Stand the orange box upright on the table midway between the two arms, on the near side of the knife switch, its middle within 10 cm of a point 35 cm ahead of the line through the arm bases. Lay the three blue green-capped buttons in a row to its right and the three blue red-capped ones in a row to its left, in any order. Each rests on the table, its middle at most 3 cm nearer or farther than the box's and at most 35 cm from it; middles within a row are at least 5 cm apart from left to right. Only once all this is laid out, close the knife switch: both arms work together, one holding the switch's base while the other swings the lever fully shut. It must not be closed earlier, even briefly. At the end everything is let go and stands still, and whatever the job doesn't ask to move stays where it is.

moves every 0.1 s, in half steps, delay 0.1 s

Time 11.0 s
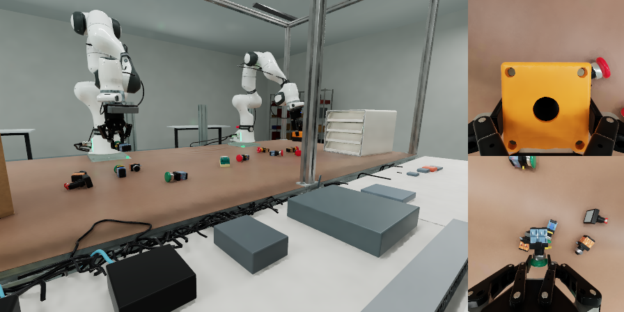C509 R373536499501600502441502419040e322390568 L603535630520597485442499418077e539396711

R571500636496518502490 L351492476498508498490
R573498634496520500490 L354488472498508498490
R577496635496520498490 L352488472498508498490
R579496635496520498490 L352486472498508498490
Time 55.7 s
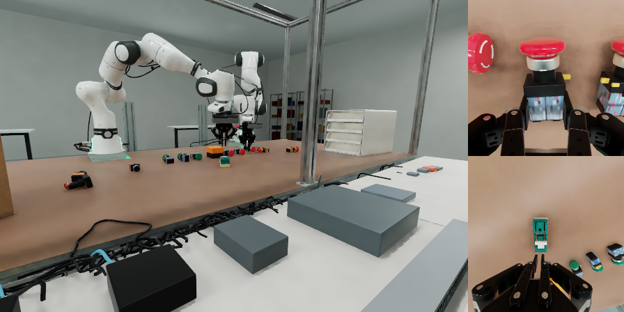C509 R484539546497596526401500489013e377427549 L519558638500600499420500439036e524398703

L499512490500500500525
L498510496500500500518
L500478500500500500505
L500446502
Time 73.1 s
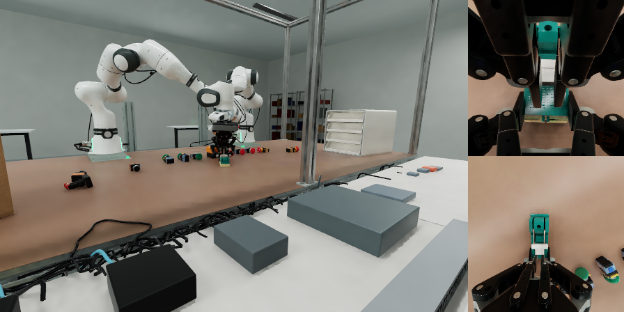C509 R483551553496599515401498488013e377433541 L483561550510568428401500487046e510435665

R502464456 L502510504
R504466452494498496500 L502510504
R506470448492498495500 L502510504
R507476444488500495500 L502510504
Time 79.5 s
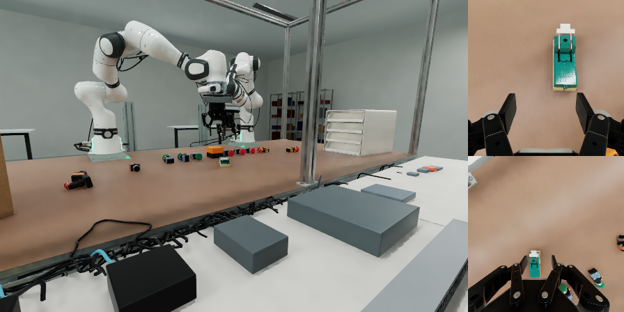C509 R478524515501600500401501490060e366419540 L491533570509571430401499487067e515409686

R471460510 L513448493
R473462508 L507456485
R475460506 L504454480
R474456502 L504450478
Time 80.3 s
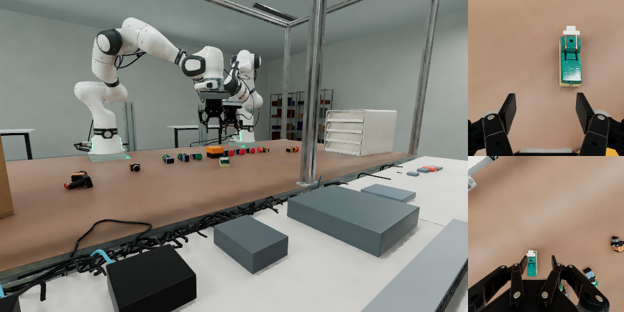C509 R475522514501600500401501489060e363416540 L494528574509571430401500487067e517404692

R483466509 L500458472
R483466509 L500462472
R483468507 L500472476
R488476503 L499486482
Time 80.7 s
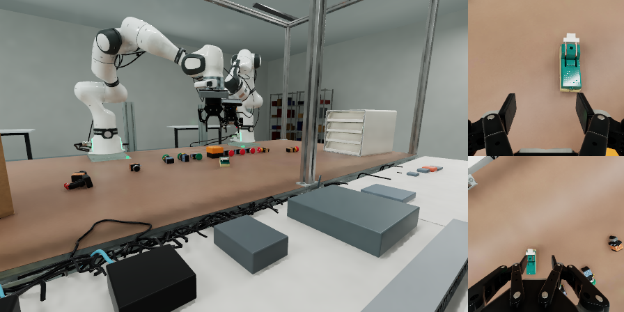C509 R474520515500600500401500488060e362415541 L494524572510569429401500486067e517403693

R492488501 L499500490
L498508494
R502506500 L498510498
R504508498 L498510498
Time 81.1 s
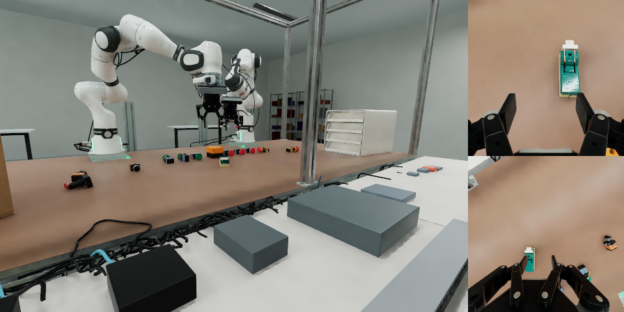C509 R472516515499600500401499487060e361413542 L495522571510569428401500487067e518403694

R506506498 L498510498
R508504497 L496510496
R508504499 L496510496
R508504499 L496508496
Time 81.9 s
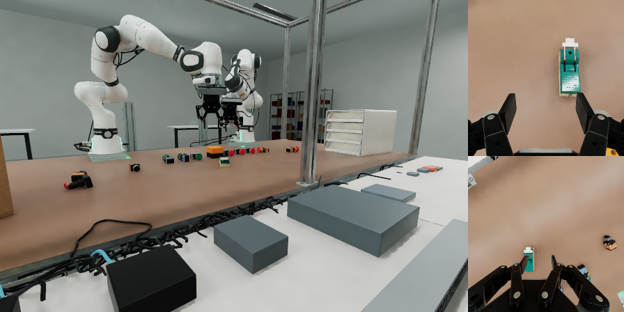C509 R472517516499600500401499487060e361413542 L494523571510569428401500487067e517404692

R508500497
R506498497
R504498498
hold
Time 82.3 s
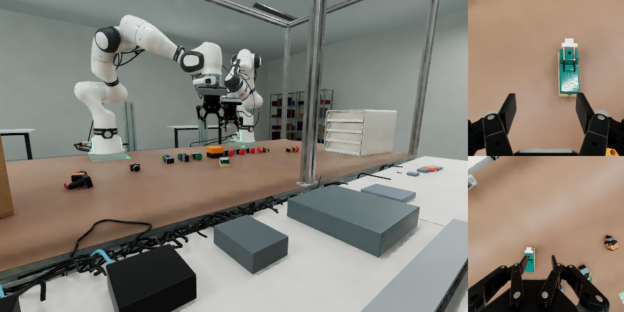C509 R472517515500600500401500487060e361414542 L494523571510569428401500487067e517404692

hold
hold
hold
hold
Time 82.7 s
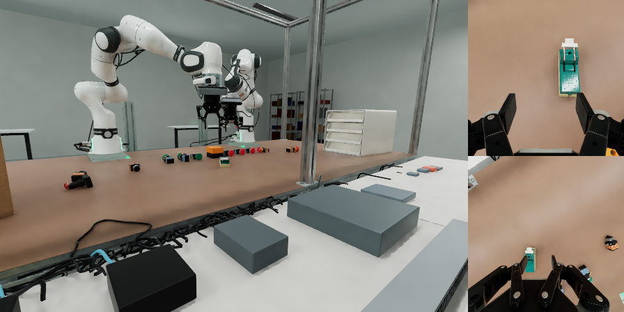C509 R473517515500600500401500487060e361414541 L494523571510569428401500487067e517404692

hold
hold
hold
hold
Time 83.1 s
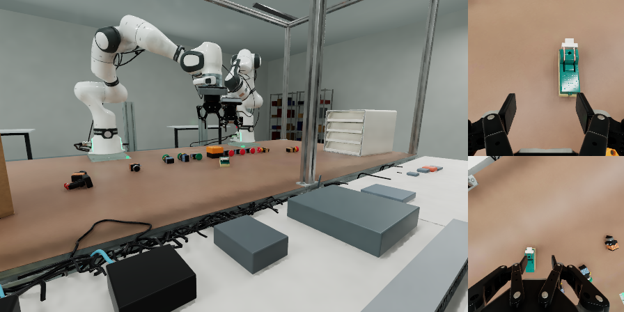C509 R473517515500600500401500487060e361414541 L494523571510569428401500487067e517404692

hold
hold
hold
hold
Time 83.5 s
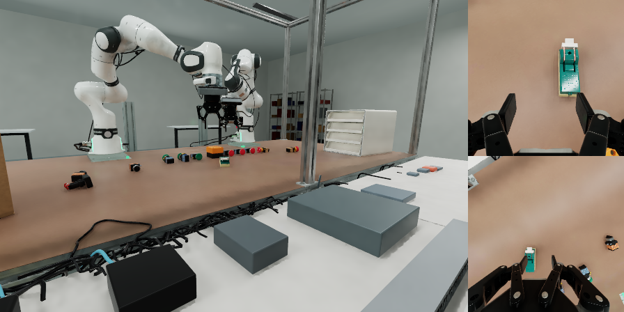C509 R473517516500600500401500487060e361414542 L494523571510569428401500487067e517404692

done
